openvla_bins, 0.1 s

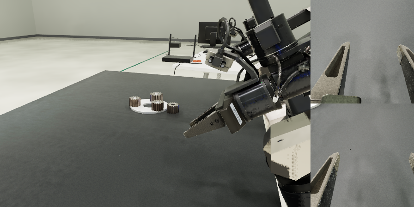R 255 -165 1043, -87 43 23, 10 -31 95, 77. L 68 39 463, -81 41 42, 32 -29 90, 55. Camera 332, 0 -94 -34

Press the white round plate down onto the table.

112 124 123 130 113 122 192 116 117 134 129 133 124 30
